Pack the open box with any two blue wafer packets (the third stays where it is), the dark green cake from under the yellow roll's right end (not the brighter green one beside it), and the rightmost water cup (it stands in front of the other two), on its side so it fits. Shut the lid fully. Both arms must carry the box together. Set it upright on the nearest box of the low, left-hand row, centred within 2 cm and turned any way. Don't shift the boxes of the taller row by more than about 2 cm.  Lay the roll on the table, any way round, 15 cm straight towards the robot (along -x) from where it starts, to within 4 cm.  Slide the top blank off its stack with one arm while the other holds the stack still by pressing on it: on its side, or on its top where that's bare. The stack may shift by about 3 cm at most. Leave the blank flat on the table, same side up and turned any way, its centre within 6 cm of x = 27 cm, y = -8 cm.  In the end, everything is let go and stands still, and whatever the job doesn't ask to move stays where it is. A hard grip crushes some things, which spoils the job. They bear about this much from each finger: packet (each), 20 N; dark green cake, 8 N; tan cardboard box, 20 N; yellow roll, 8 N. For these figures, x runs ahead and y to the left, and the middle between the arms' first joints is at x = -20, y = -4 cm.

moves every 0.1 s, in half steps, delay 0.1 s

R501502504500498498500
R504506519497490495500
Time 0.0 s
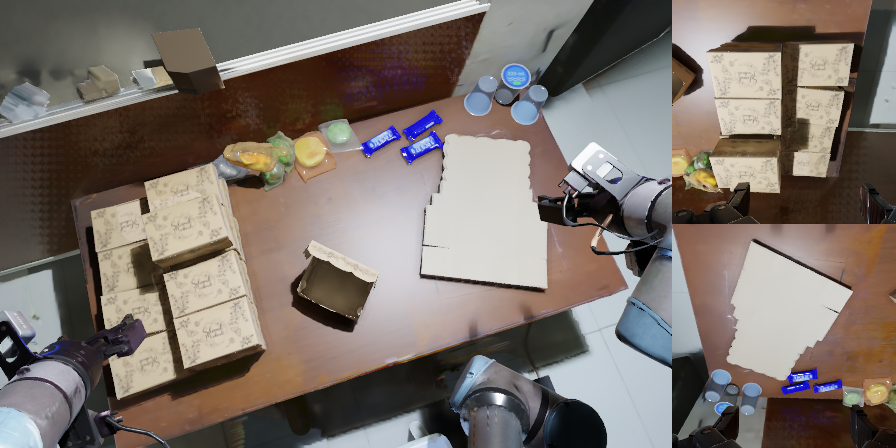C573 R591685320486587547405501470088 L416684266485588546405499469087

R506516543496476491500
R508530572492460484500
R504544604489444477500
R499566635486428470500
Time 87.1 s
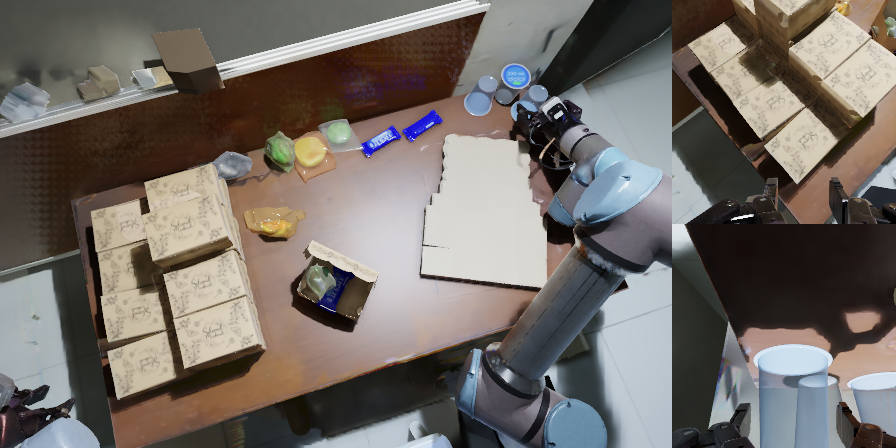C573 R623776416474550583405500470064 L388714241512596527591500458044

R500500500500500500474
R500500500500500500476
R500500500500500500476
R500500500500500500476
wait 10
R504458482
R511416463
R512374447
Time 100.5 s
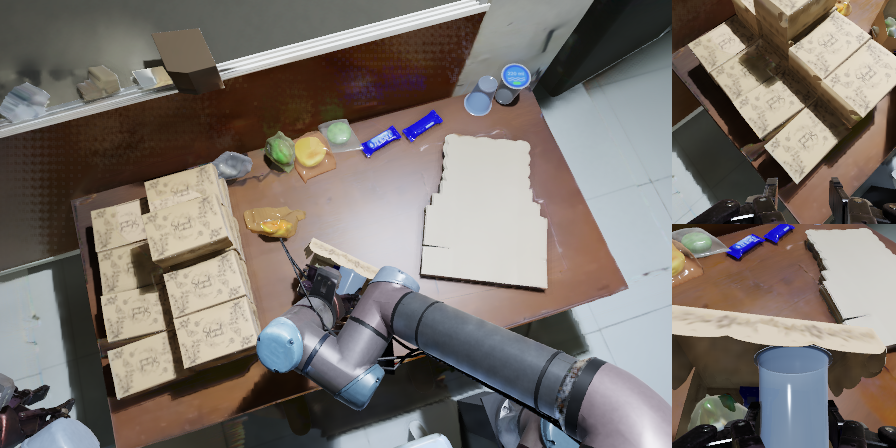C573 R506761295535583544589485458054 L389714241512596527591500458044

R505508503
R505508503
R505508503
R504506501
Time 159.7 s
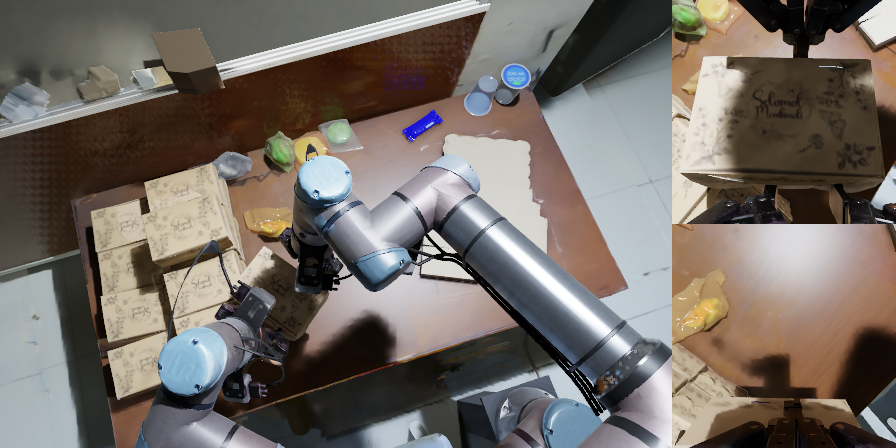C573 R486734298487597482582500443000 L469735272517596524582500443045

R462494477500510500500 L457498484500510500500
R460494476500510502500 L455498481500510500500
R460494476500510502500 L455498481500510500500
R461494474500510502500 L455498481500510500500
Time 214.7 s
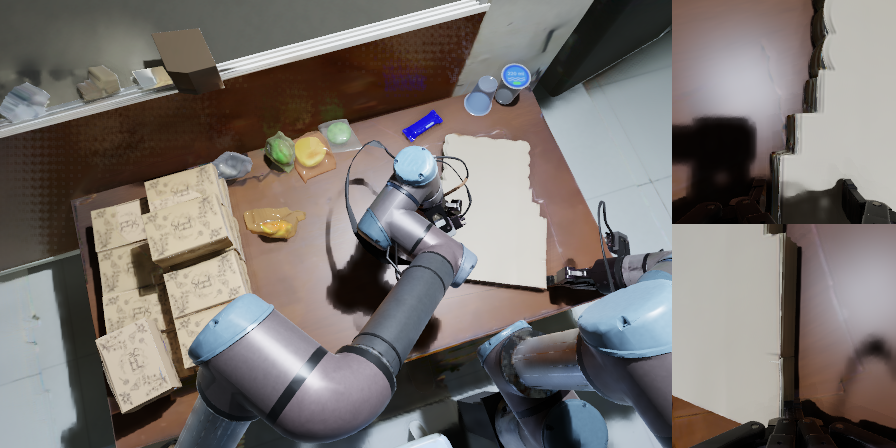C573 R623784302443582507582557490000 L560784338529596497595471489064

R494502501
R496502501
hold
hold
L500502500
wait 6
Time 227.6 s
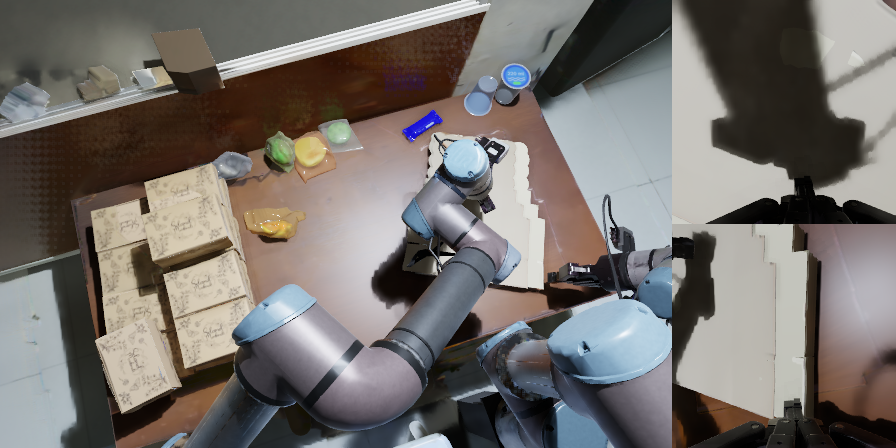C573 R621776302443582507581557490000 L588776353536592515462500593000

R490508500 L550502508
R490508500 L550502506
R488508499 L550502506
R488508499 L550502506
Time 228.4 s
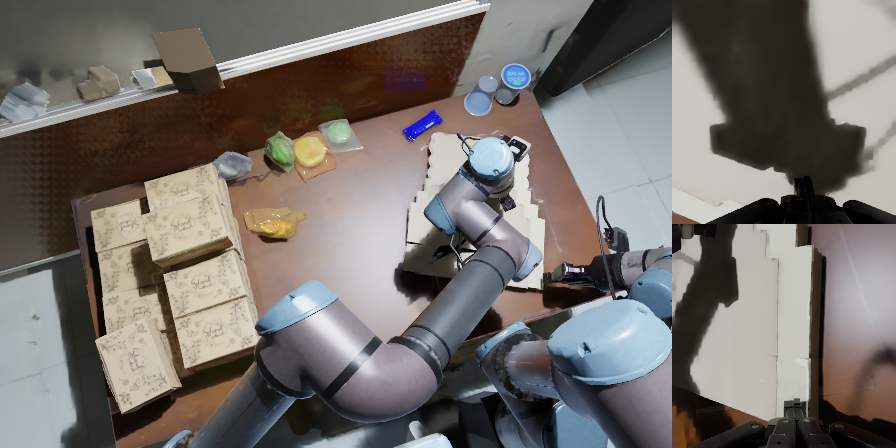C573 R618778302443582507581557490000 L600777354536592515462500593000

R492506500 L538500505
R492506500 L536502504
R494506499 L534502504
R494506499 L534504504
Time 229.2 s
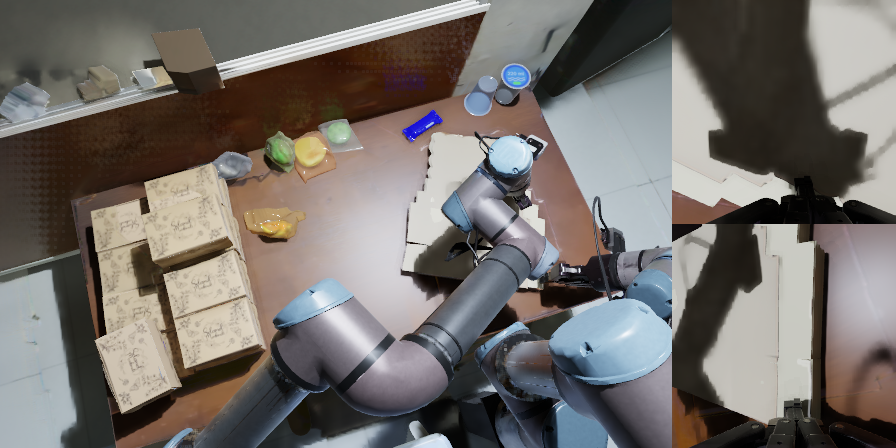C573 R617779303443582507581557490000 L609778355536592515462500593000

R496504499 L526502504
R496504499 L524502504
R496504499 L520502503
R496504499 L516500502
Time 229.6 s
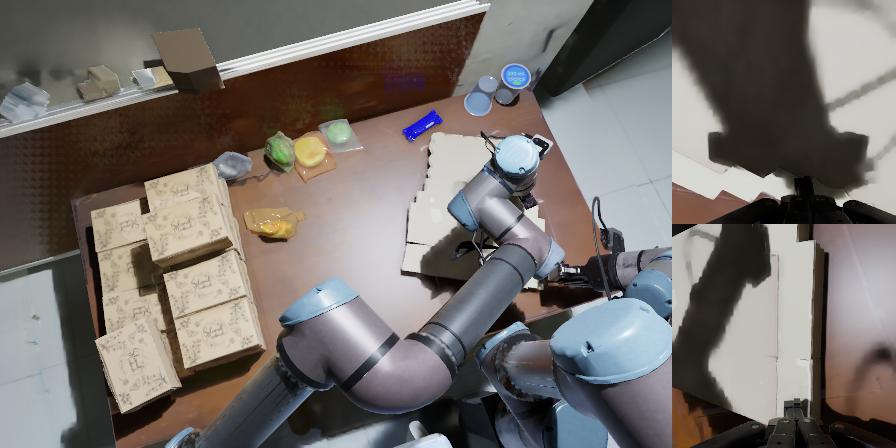C573 R617779303443582507581558490000 L612779356536592515462500593000

R496504499 L512502501
L512502501
L510504502
R500502500 L510504502
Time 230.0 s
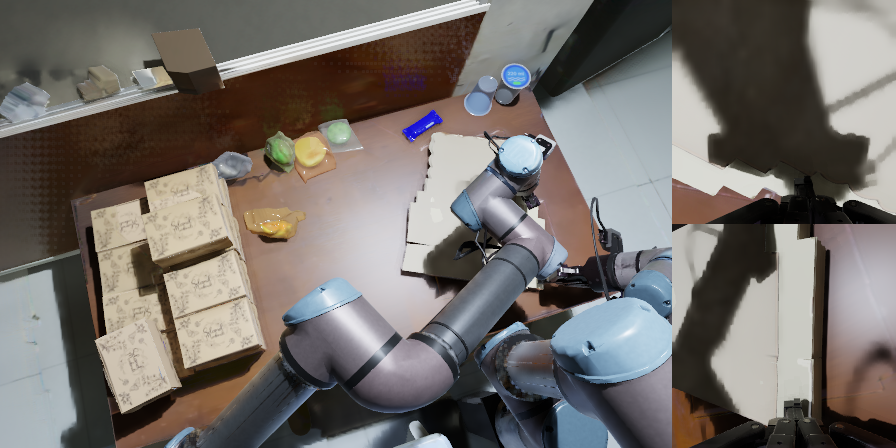C573 R617780302443582507581558490000 L613779356536592515462500593000

L510504502
R500502500 L510504502
L510504502
L508504502
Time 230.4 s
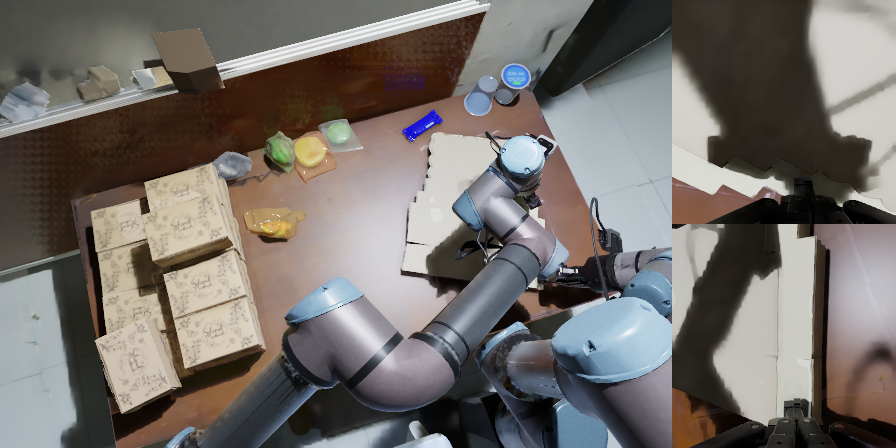C573 R617780302443582507581558490000 L614780356536592515462500593000

R500502502 L508504500
L508504500
R498502501 L508504500
L508502502
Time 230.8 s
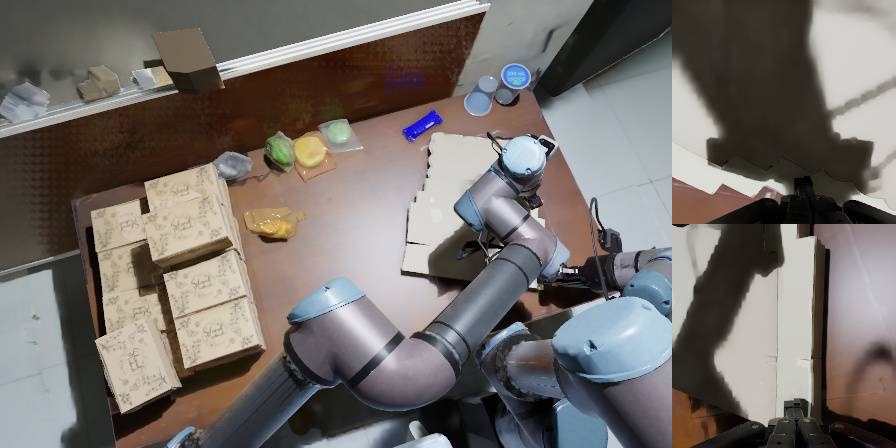C573 R617780303443582507581558490000 L615780356536592515462500593000

L508502502
L508502502
R500502500 L508504502
L506502501
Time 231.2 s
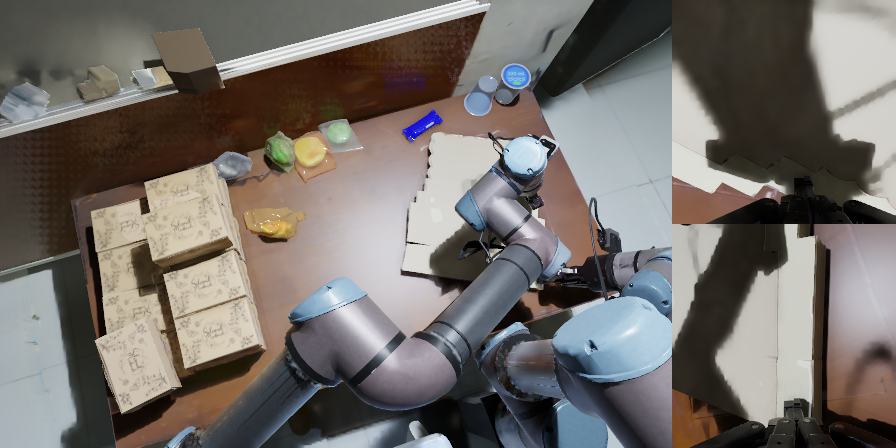C573 R616780303443582507581558490000 L616781356536592515462500593000

L504502501
hold
hold
hold
R500502500
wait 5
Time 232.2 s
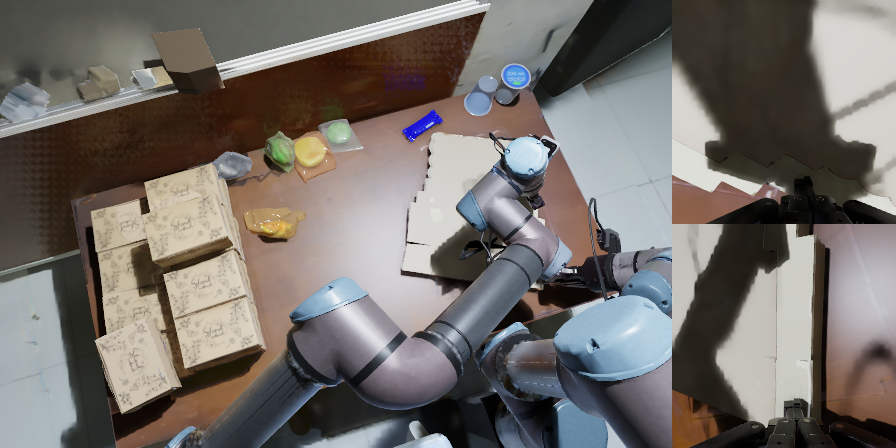C573 R616781303443582507581558490000 L617781356536592515462500593000

hold
hold
hold
hold
R500502500
hold
hold
hold
hold
hold
hold
hold
hold
hold
hold
R500500500
hold
hold
hold
hold
hold
hold
hold
hold
R500498500
hold
hold
hold
hold
hold
hold
hold
hold
hold
hold
R500502500
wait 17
L506512501
L506512501
L498514500
L491518496
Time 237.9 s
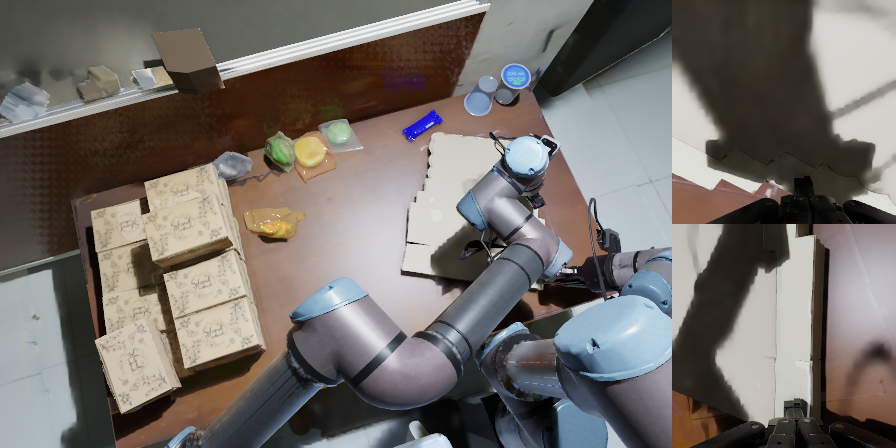C573 R616781303443582507581558490000 L617781357537592515462500593000

L483516494
L475514492
L467514490
L463514493
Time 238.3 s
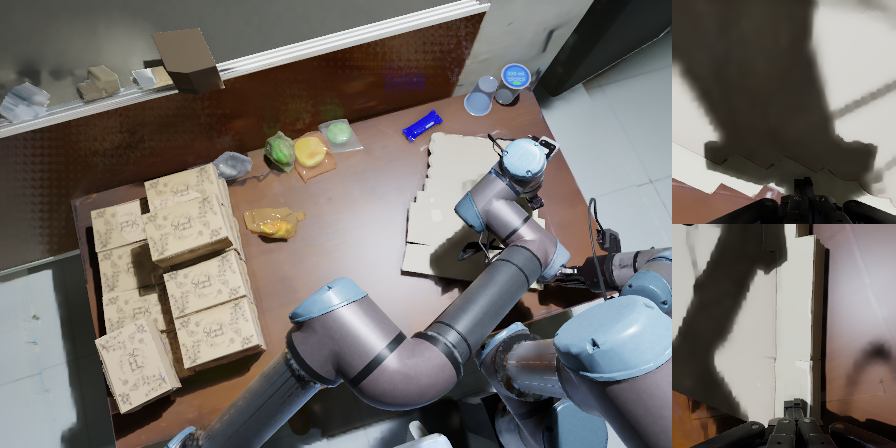C573 R616781303443582507581558490000 L616781356537592515462500593000

L461514493
L460514495
L460512495
L460512495
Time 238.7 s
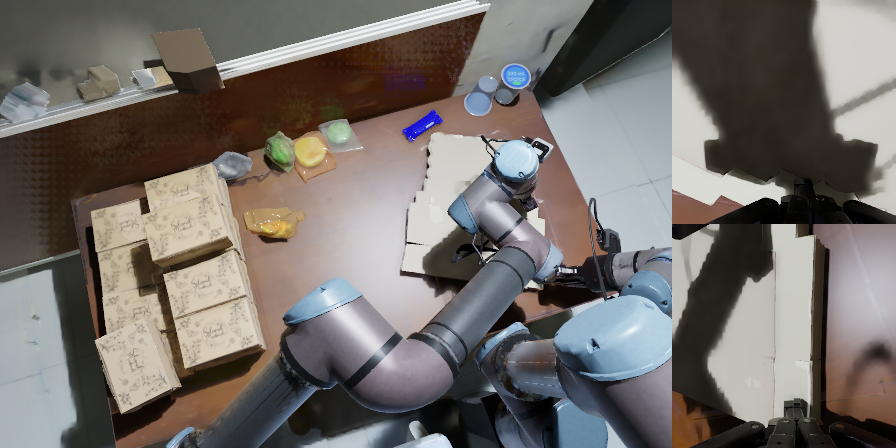C573 R616781303443582507581558490000 L613781355537591515463500593000

L458512494
L458510494497498503500
L456510494
L448510492
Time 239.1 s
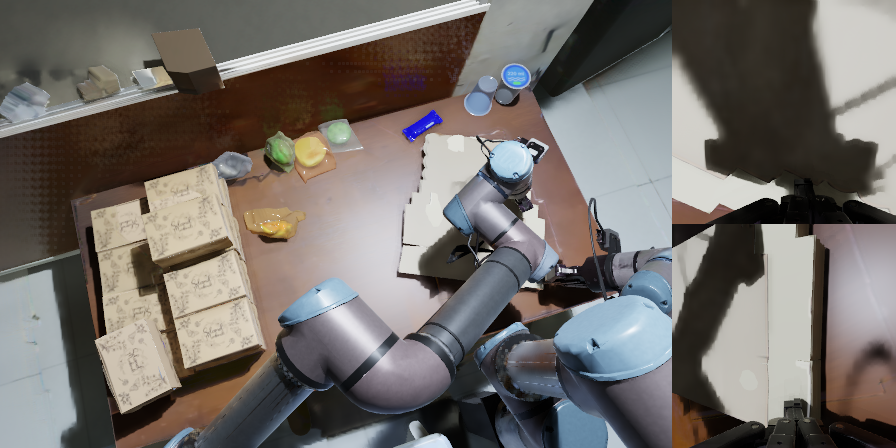C573 R616781303443582507581558490000 L610781355537592515462500593000

L450510494
L456510494500498502500
L458510494
L456512494
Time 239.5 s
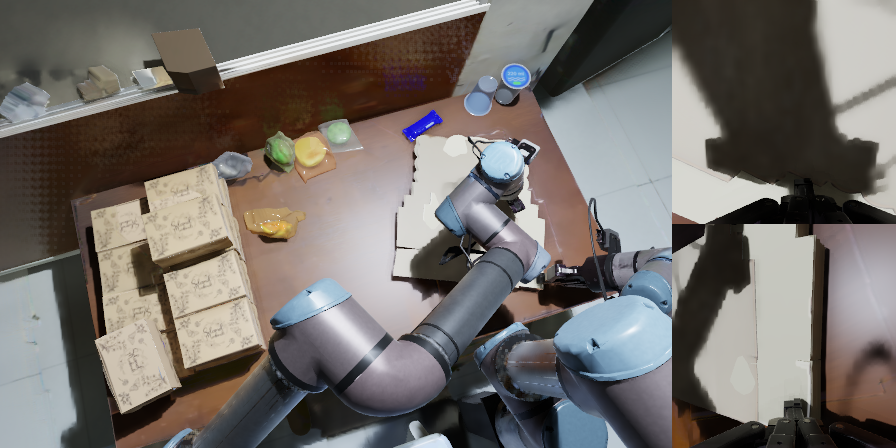C573 R616781303443582507581558490000 L606781354537592515462500592000

L448512492500496502500
L450512494
L454512493
L458510494
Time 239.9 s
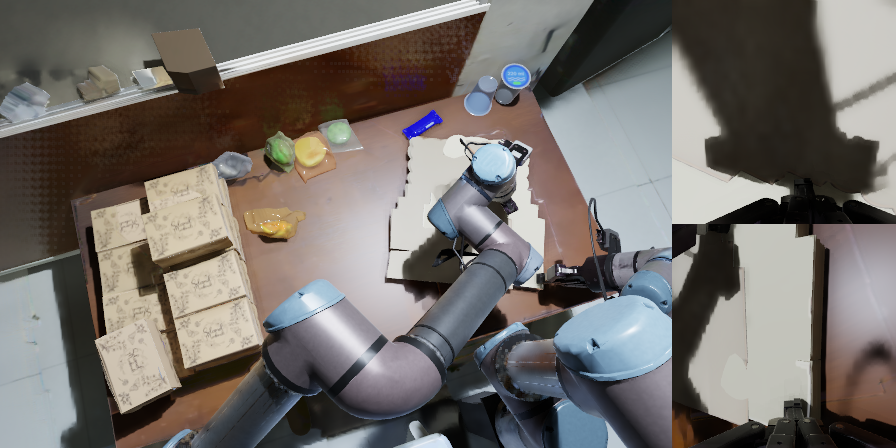C573 R616781303443582507581558490000 L601781354537592516461500592000

L460510495500496502500
L454510493
L448510492
L448510494500494502500
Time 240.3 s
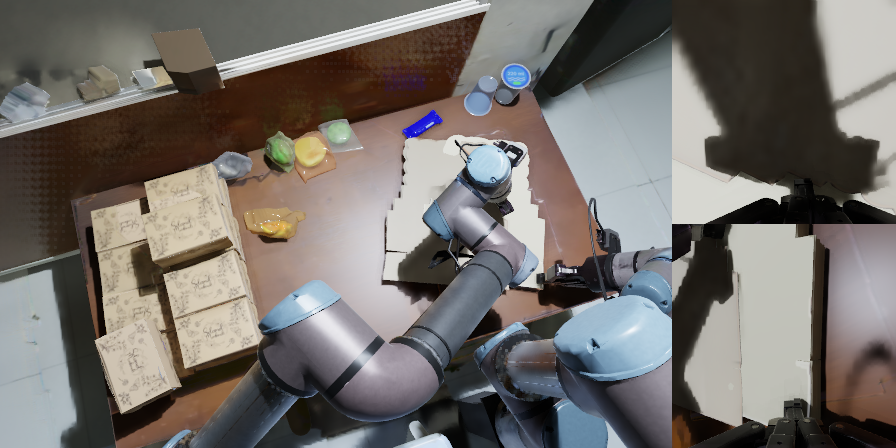C573 R616781303443582507581558490000 L598781353536592516460500592000

L462510495
L466510496
L470510495
L472510496
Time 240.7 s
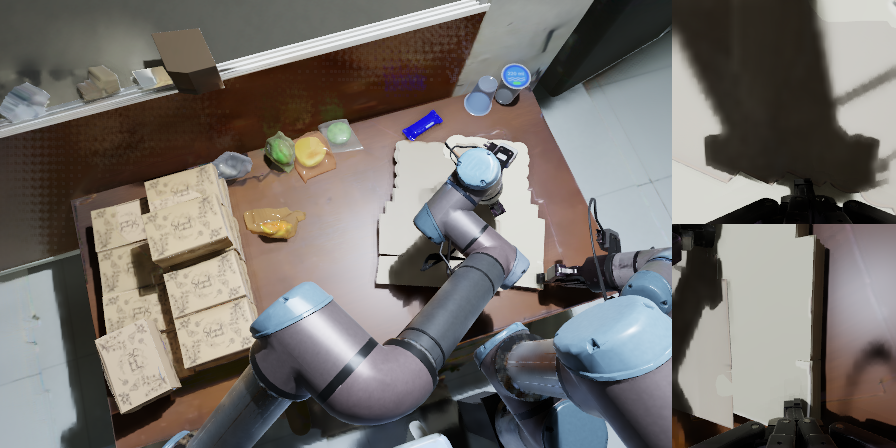C573 R616781303443582507581558490000 L594781353536592517459499591000

L474510496
L474510496498496501500
L476510496
L476508496
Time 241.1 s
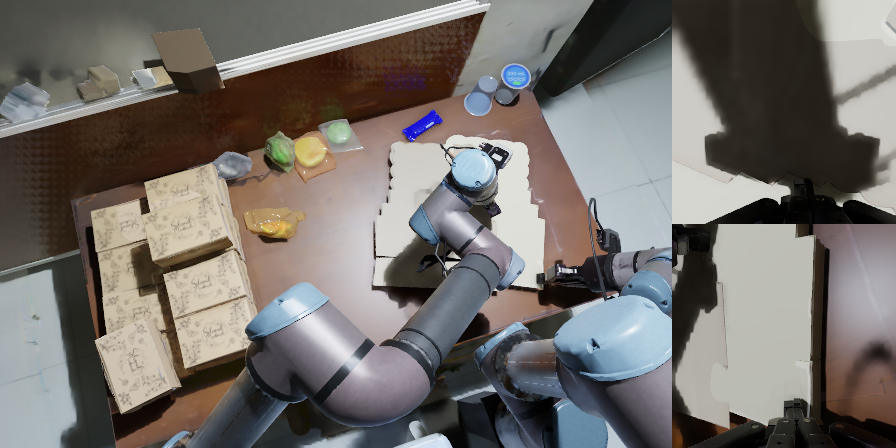C573 R616781303443582507581558490000 L591781352536592517458500591000

L478508497
L480508497
L480508497
L482510498
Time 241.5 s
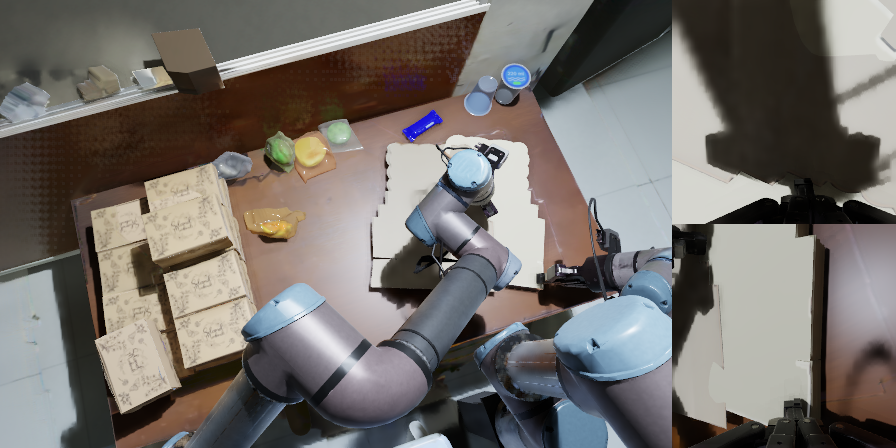C573 R616781303443582507581558490000 L589781352536592517457500590000

L484510498500498502500
L486510499
L486510499
L486510499
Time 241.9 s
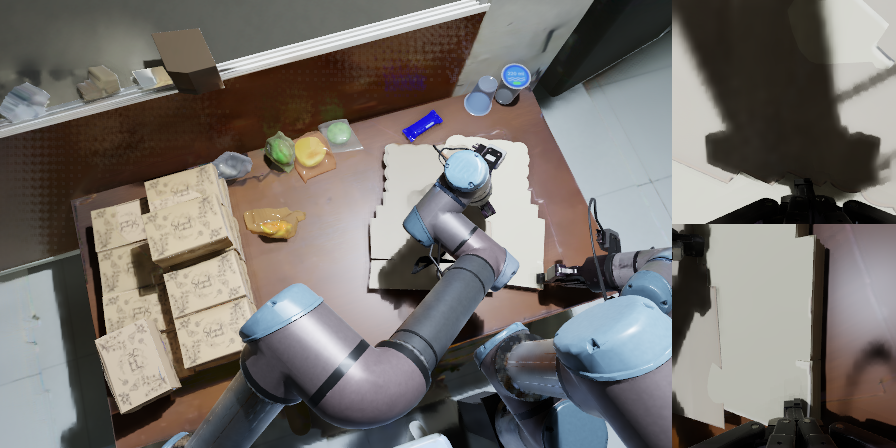C573 R616781303443582507581558490000 L588781352536592517457500590000

L486508499498496501500
L486508499
L486508499
L486508499
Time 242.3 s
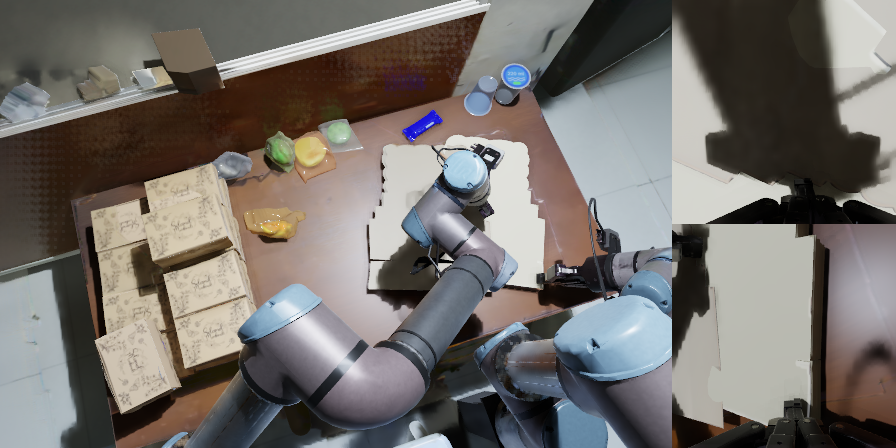C573 R616781303443582507581558490000 L587781352535592518456500590000

L486508499
L484508498
L486508499
L488508499
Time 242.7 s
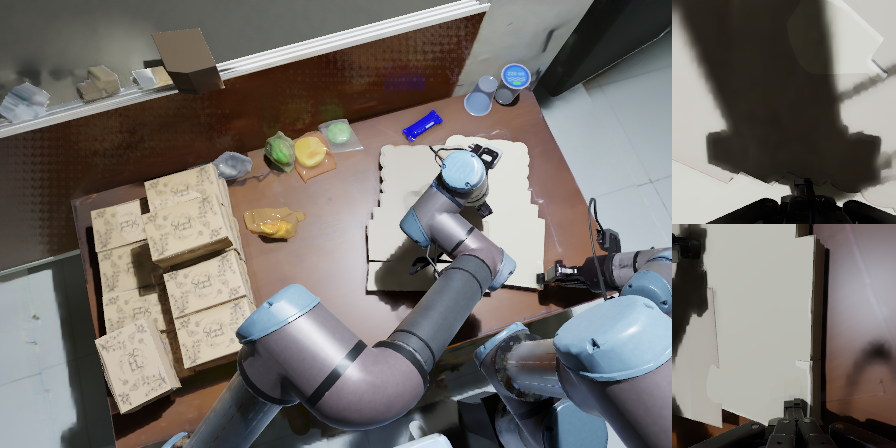C573 R616781303443582507581558490000 L586781352535592517455500590000

L490508498
L492508498
L492508498
L500500500
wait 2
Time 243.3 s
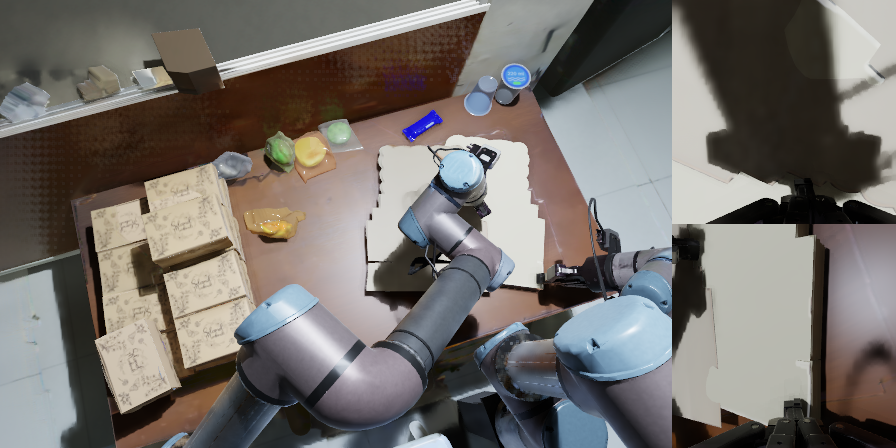C573 R616781303443582507581558490000 L585781352535592517455500589000

hold
hold
hold
hold
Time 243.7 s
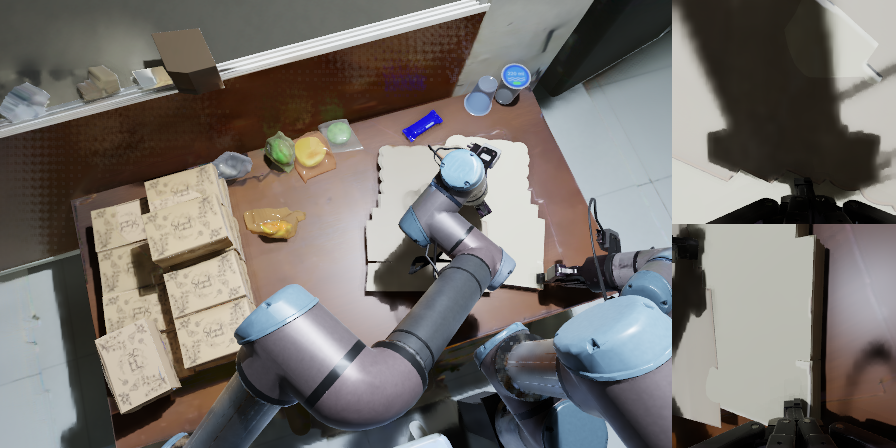C573 R616781303443582507581558490000 L585781352535592517455500589000

L500504498
L499504498
L498504500
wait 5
L492500498502494499500
L484500496502488499500
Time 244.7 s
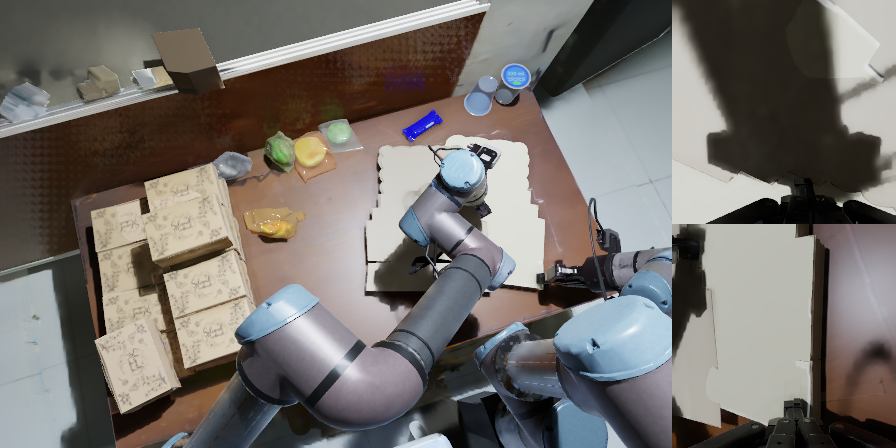C573 R616781303443582507581558490000 L586781352535592517455500589000

L477500495502488499500
L471500493500490500500
L467498492500494500500
L465498492
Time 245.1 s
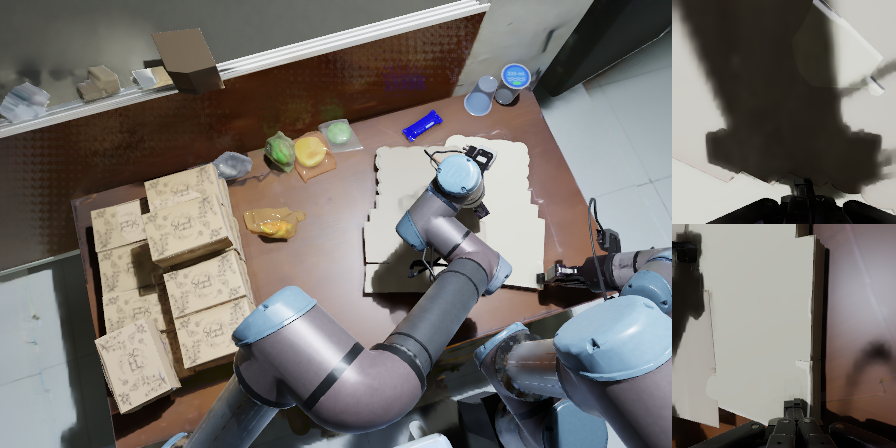C573 R616781303443582507581558490000 L584781351535592520452500588000

L463498491
L463498491500496500500
L465498492
L464498494
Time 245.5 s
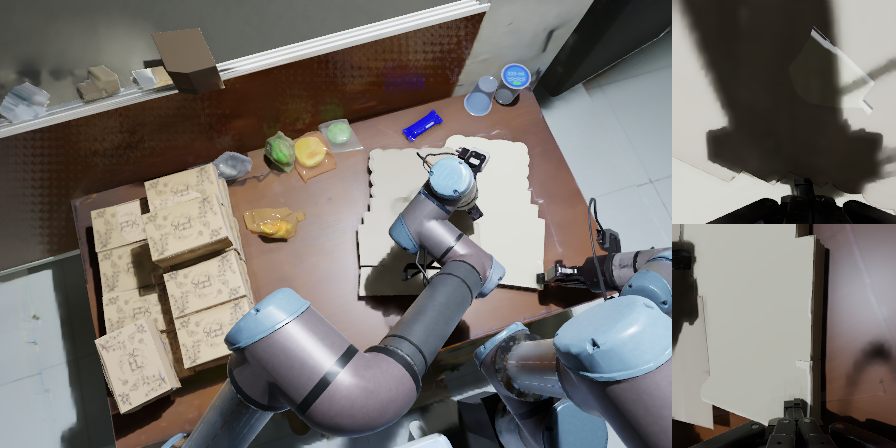C573 R616781303443582507581558490000 L580781350535592520451500587000

L464496494
L464496494
L464496494500496502500
L464498494
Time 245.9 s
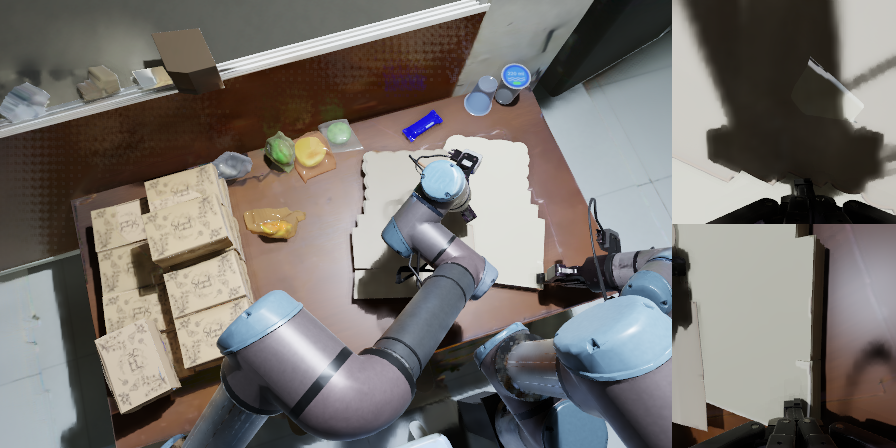C573 R616781303443582507581558490000 L576781349534592520450500586000

L464498494
L464498494
L464498494
L465498492500496500500
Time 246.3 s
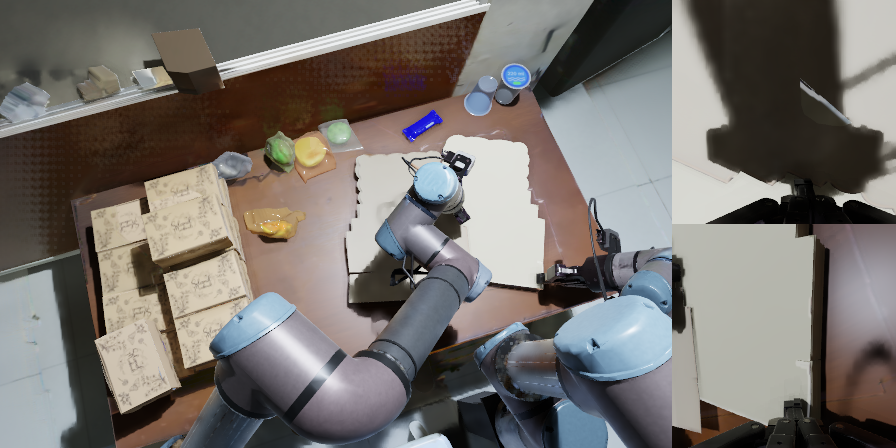C573 R616781303443582507581558490000 L572781348534592520449500586000

L465498492
L465498492
L466500494
L466502494500496500500
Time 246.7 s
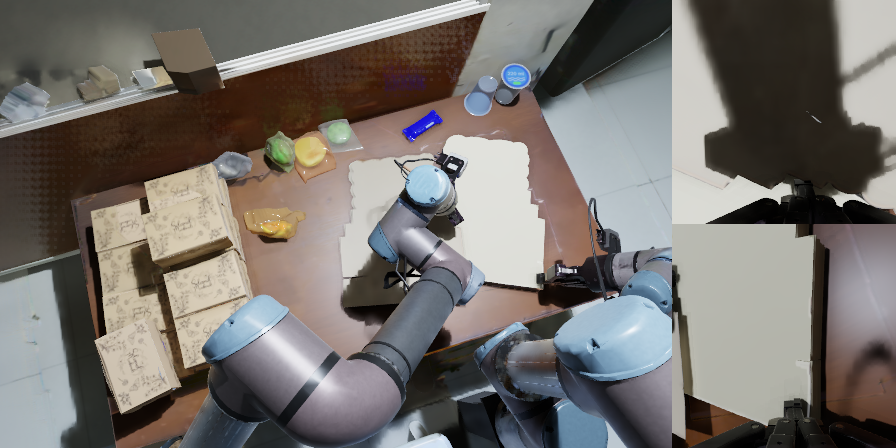C573 R616781303443582507581558490000 L568781347534592521448500585000

L466502494
L464502494
L464502494500496500500
L463502493
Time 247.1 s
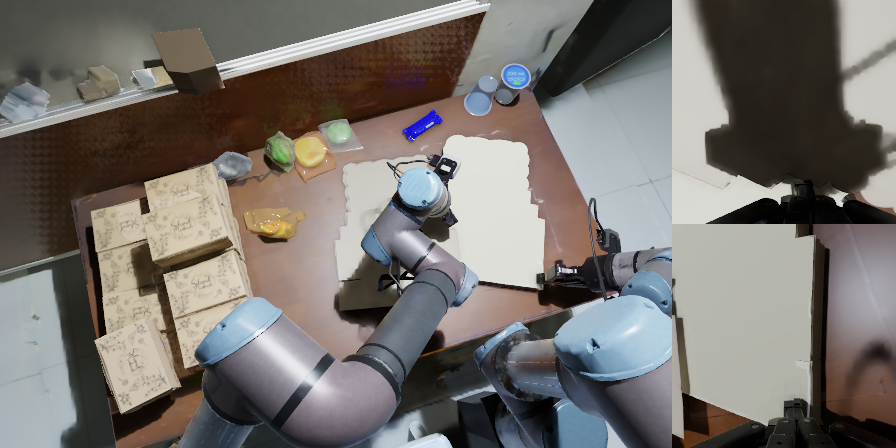C573 R616781303443582507581558490000 L565781347534592521447500585000

L463500491500496502500
L463500491500496502500
L463500491
L463500491500496502500
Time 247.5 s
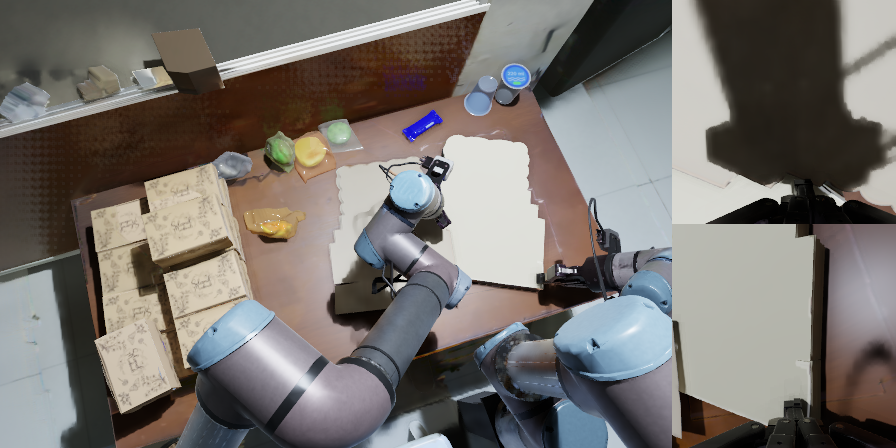C573 R616781303443582507581558490000 L561781346533592522446499584000

L463500491
L459500490498496500500
L458502488
L462504489498496500500
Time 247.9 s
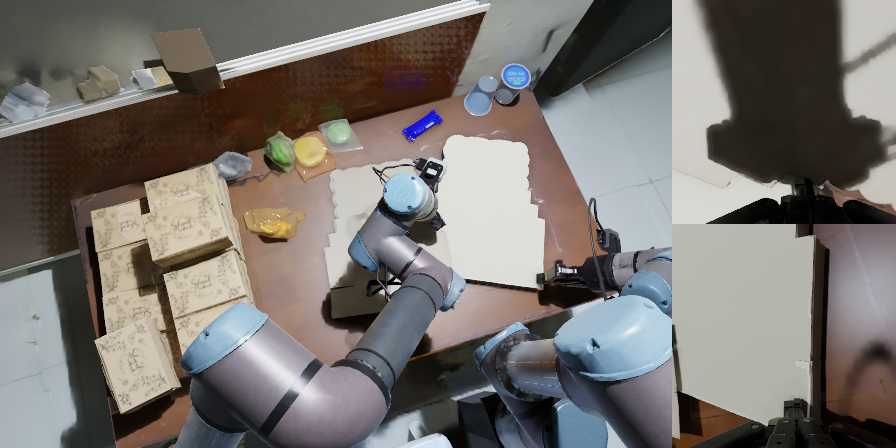C573 R616781303443582507581558490000 L557781345533592522445499583000

L463508489
L465512490
L467516490
L469522491
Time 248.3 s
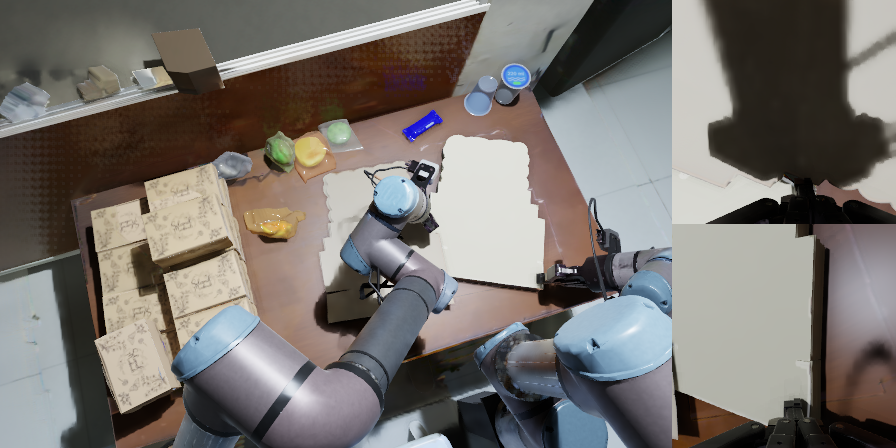C573 R616781303443582507581558490000 L553782344533592522444500583000

L478524491500498502500
L478526491
L477526493
L475524494
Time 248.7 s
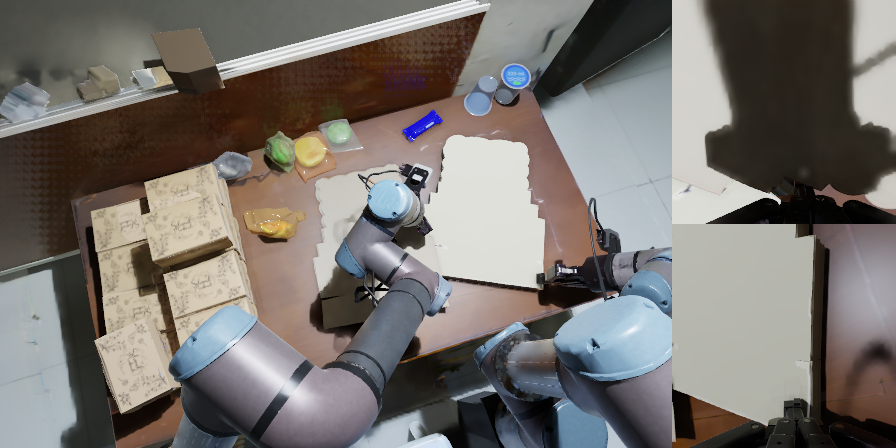C573 R616781303443582507581558490000 L550785342532592522444500583000

L475518494
L473512492500498500500
L473508492
L471504491
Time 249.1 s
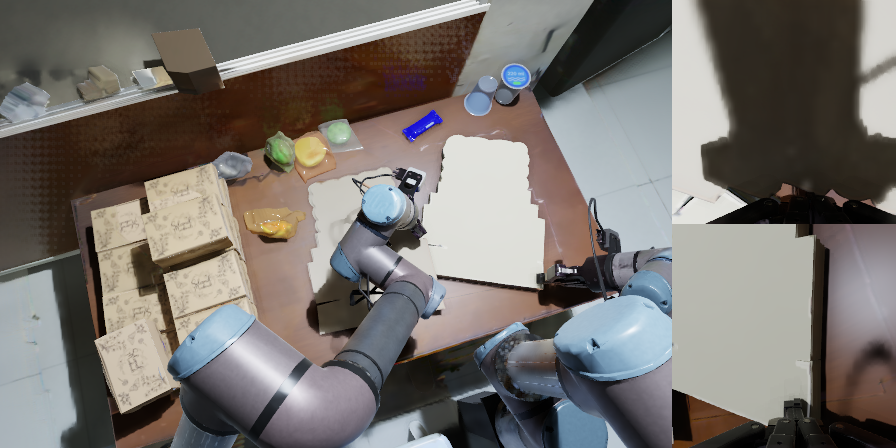C573 R616781303443582507581558490000 L548787342532592523443500582000

L467504490
L466504488500498500500
L468504488
L468504488
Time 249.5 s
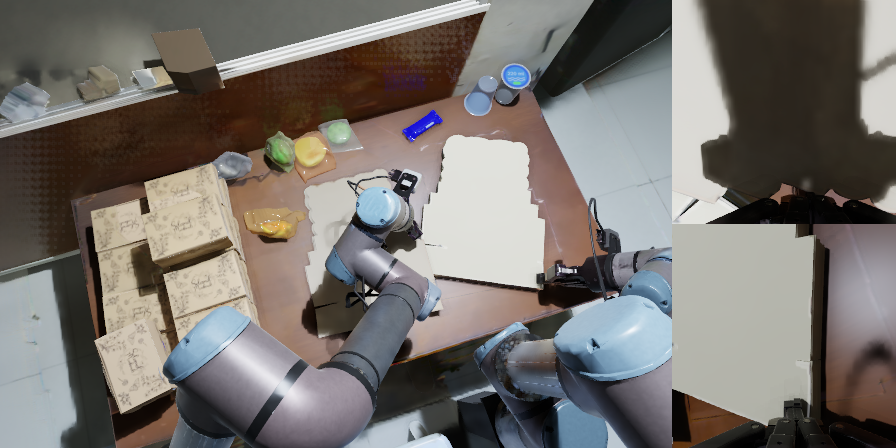C573 R616781303443582507581558490000 L545787341533592523443500582000

L472502489
L473502492
L473502492500498502500
L475502492
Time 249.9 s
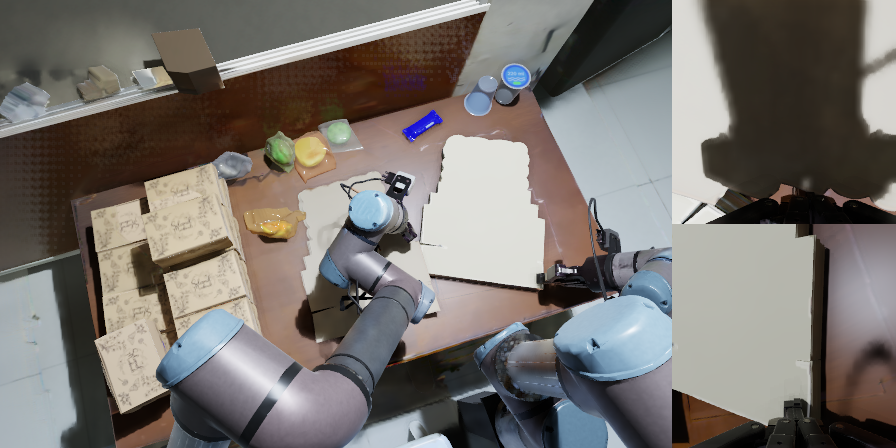C573 R616781303443582507581558490000 L542787340533591524442500582000

L478500491
L480500491
L481500492
L483502494
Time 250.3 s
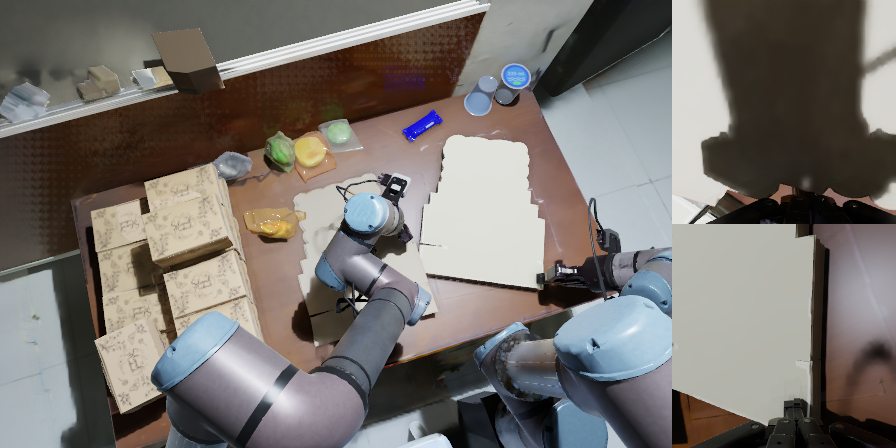C573 R616781303443582507581558490000 L540787339532592524442499581000

L485502494498498500500
L485502494
L487500495
L487500495
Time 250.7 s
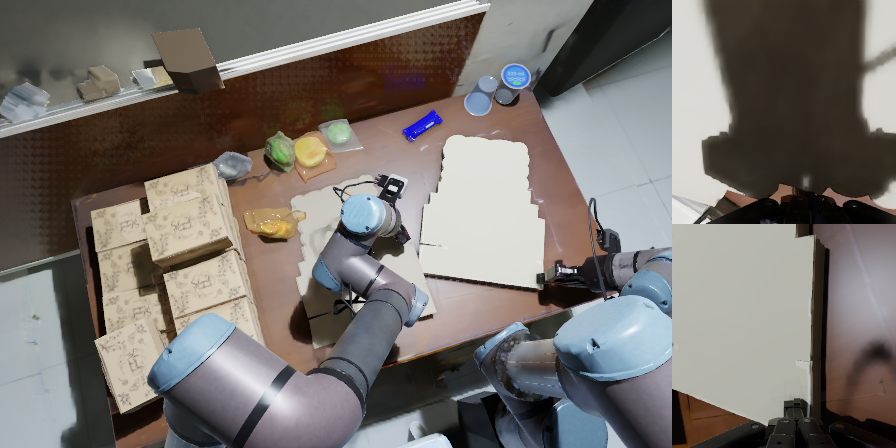C573 R616781303443582507581558490000 L538787338533592524442500581000

L489500495
L489500495
L489500495
L489500495
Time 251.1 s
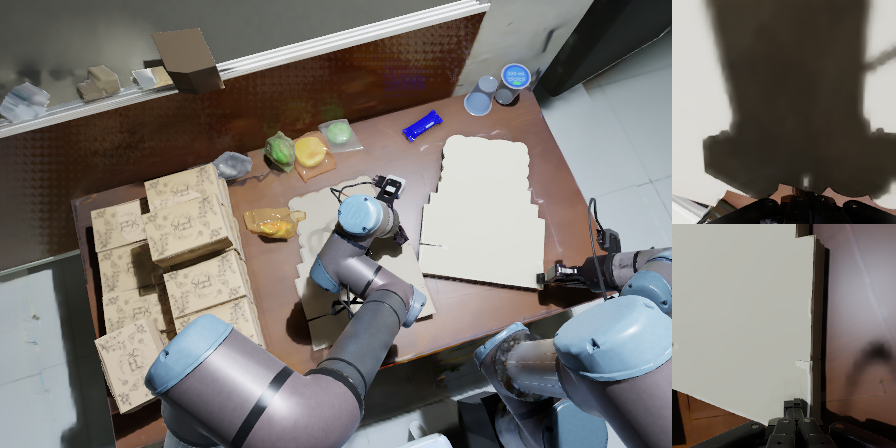C573 R616781303443582507581558490000 L537787338533592524441500581000

L489500495
L488500497
L488500497
L488500497
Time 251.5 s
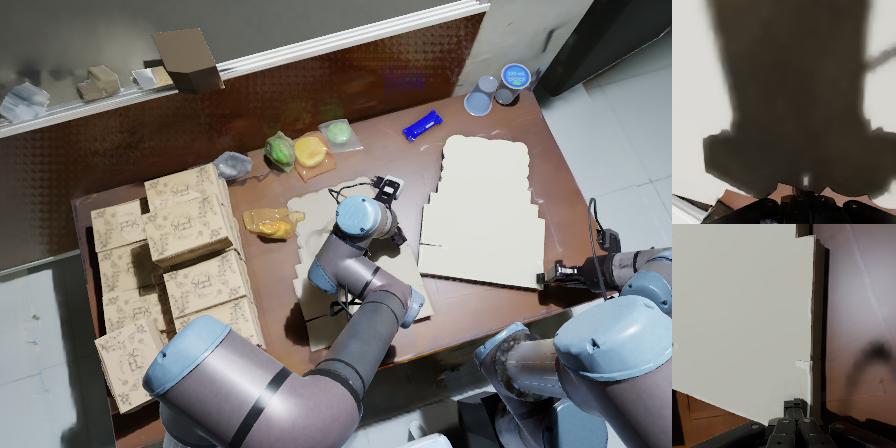C573 R616781303443582507581558490000 L536787337533592524441500581000

L488498497
L491498496
L492498498
L496498499
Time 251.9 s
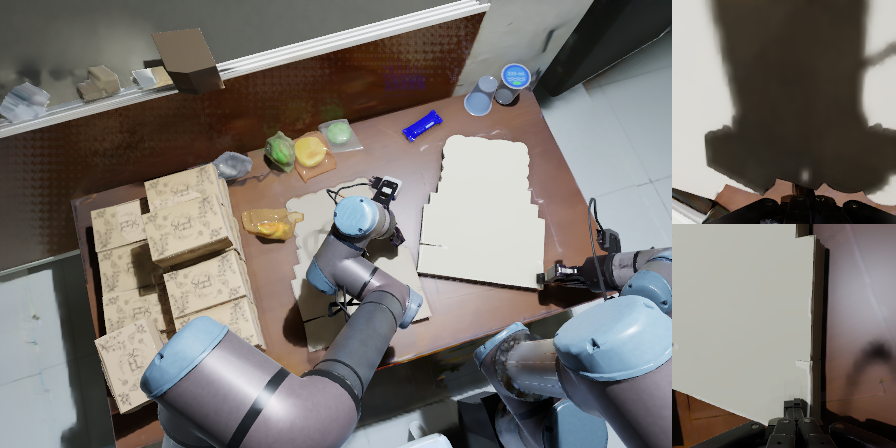C573 R616781303443582507581558490000 L535787337533592523441500581000

hold
L500500500
hold
L500498500
L502496500
L502494500
L502494500
L502494500
L502494500
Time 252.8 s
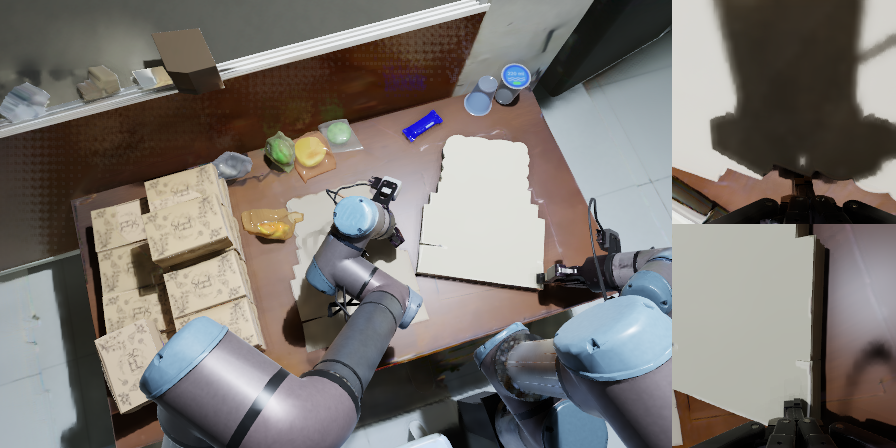C573 R616781303443582507581558490000 L535787337532592523441500581000

L502494500
L501494502
L501494502
L501496502
